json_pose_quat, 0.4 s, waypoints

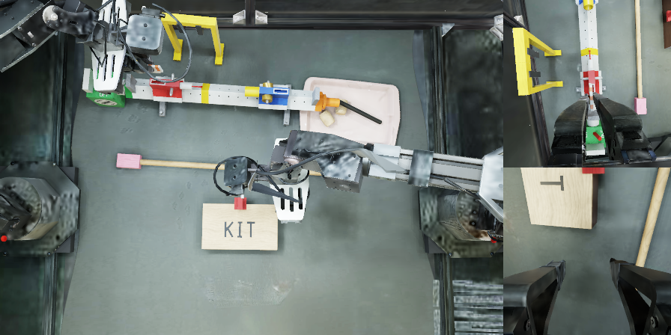R 24 -76 110, -27 -2 -96, 96 -1 -27, 42. L 258 184 191, -1 -43 -90, -100 7 -2, 3. Camera -1 4 897, 10 -1 -99, 0 -100 1
{"right": {"position": [0.024, -0.076, 0.110], "rotation": [0.091, -0.704, -0.696, 0.105], "gripper": 0.042}, "left": {"position": [0.258, 0.184, 0.191], "rotation": [0.156, 0.664, -0.715, 0.157], "gripper": 0.003}}

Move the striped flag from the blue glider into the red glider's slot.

{"left": {"position": [0.256, 0.188, 0.164], "rotation": [0.163, 0.666, -0.714, 0.142], "gripper": 0.000}}
